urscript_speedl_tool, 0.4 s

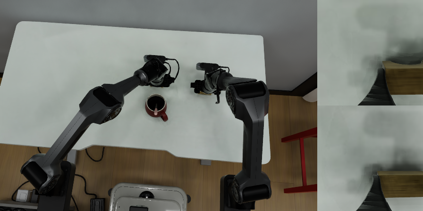R 217 1131 425, 1 98 18, 100 1 -8, 57. L 8 1126 456, 3 98 18, 100 -1 -8, 58. Camera 1151, 1 95 30, 100 -1 0

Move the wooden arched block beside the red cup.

speedl(in_tool([0.003, -0.001, -0.002, 0.01, 0.03, -0.01]), a=5) # right
rq_move(36) # right
speedl(in_tool([0.002, -0.003, 0.000, 0.00, 0.01, -0.01]), a=5) # left
rq_move(8) # left
